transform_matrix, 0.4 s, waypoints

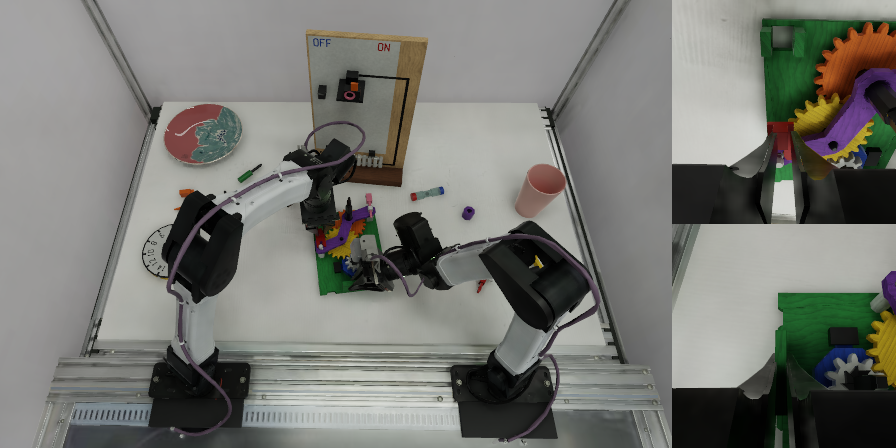R 204 -7 36, -13 90 -42, 99 14 0, 8. L 325 71 70, 27 3 -96, 14 -99 1, 12. Camera -169 18 962, 49 2 -87, 1 -100 -1
right matrix: -0.056 0.990 -0.131 0.204 0.412 0.143 0.900 -0.007 0.909 -0.003 -0.416 0.036; gripper: 0.008
left matrix: 0.952 0.140 0.273 0.325 0.137 -0.990 0.029 0.071 0.275 0.010 -0.961 0.070; gripper: 0.012

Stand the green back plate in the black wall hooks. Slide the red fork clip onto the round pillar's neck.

right matrix: -0.049 0.991 -0.128 0.204 0.416 0.137 0.899 -0.008 0.908 -0.009 -0.419 0.036; gripper: 0.000
left matrix: 0.975 0.113 0.191 0.297 0.107 -0.993 0.039 0.072 0.194 -0.017 -0.981 0.063; gripper: 0.000
